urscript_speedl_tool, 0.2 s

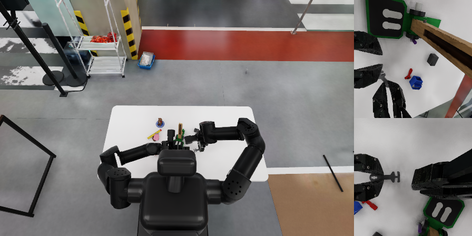R 180 1339 594, -1 100 0, -21 -1 98, 10. L 85 1338 596, 61 72 33, 79 -55 -26, 21. Camera 1384, 1 84 54, 100 -1 0

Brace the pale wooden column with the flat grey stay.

speedl(in_tool([0.004, 0.008, 0.001, 0.05, 0.01, -0.67]), a=5) # right
rq_move(255) # right
speedl(in_tool([0.000, 0.000, 0.000, 0.00, 0.00, 0.00]), a=5) # left
rq_move(195) # left
